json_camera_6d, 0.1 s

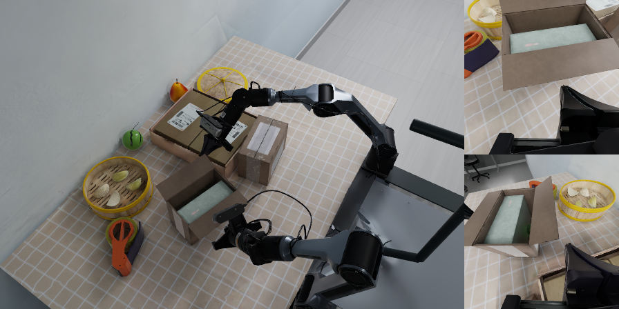R -92 -2 1291, -56 81 18, -65 -57 50, 0. L -10 221 1148, -34 -1 94, 88 -36 31, 0. Camera 1140, 0 -62 -79
{"right": {"position": [-0.092, -0.002, 1.291], "rotation": [-0.505, -0.168, -0.846, -0.654, -0.566, 0.503], "gripper": 0.000}, "left": {"position": [-0.010, 0.221, 1.148], "rotation": [-0.341, -0.931, -0.129, 0.878, -0.364, 0.311], "gripper": 0.000}}

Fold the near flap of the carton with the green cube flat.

{"right": {"position": [-0.107, -0.001, 1.298], "rotation": [-0.430, -0.204, -0.880, -0.676, -0.573, 0.463], "gripper": 0.000}, "left": {"position": [-0.010, 0.221, 1.148], "rotation": [-0.341, -0.931, -0.128, 0.878, -0.364, 0.310], "gripper": 0.000}}
